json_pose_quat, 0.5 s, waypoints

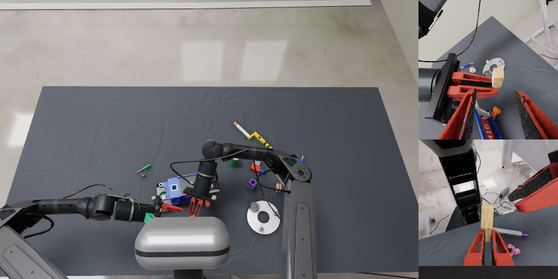R 265 0 242, -80 27 -54, 34 94 -2, 10. L 254 50 278, -5 -92 -39, -80 27 -53, 41. Camera 65 -30 1208, 45 -3 -89, -3 -100 2
{"right": {"position": [0.265, 0.000, 0.242], "rotation": [0.475, -0.156, -0.863, -0.073], "gripper": 0.010}, "left": {"position": [0.254, 0.050, 0.278], "rotation": [0.268, 0.362, -0.752, 0.482], "gripper": 0.041}}

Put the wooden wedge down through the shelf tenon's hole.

{"right": {"position": [0.265, 0.003, 0.242], "rotation": [0.476, -0.159, -0.862, -0.074], "gripper": 0.000}, "left": {"position": [0.245, 0.008, 0.260], "rotation": [0.271, 0.352, -0.752, 0.487]}}
